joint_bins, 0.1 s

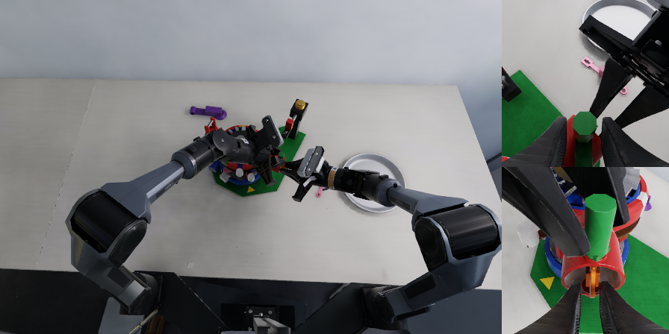R joints 11 103 -41 -72 -43 35, 327 -56 130, 37 79 -49, 91 -41 3, 14. L joints -33 104 -68 -58 32 80, 335 -30 180, 26 -68 -69, -94 -34 -1, 26. Camera -17 24 871, 42 2 -91, 5 -100 0

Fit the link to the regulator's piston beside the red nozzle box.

128 126 129 125 128 131 36 129 126 129 130 131 126 66
